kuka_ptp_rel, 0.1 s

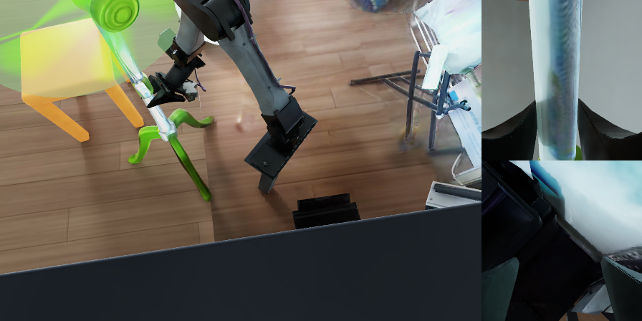R joints 19 59 76 -50 16 11, 279 -254 319, 85 1 -53, 1 -100 0, 87. L joints 175 136 69 -7 -54 111, -423 185 -32, -22 -79 -57, 96 -29 3, 37. Camera 91 -3 698, -21 27 -94, 79 61 0

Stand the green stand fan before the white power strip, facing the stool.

L: PTP_REL {A1 0.01, A2 -0.93, A3 0.48, A4 -0.63, A5 -1.52, A6 -0.04}
L: GRIP(0.0)
